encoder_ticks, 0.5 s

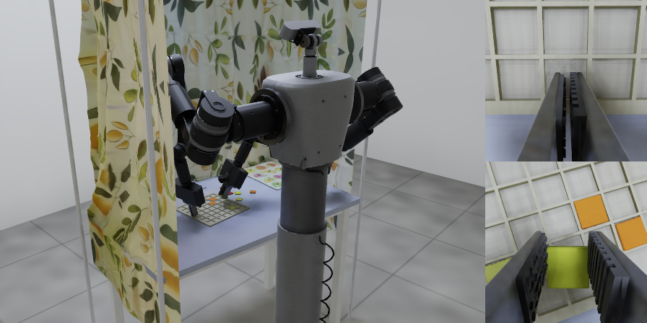R joints 137 -92 -131 -79 41 90 -31, 435 21 51, 16 42 -89, 97 -22 7, 25. L joints -28 100 77 -104 146 11 103, 424 181 21, 3 -24 -97, -99 -10 0, 3. Camera -1028 1153 875, 72 -61 -34, -65 -76 0
3601,1006,561,1146,2513,3075,1698,25,1733,3180,2922,869,3711,2169,3217,3

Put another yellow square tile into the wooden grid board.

3632,969,528,1235,2603,3045,1502,19,1733,3180,2922,869,3711,2169,3217,1
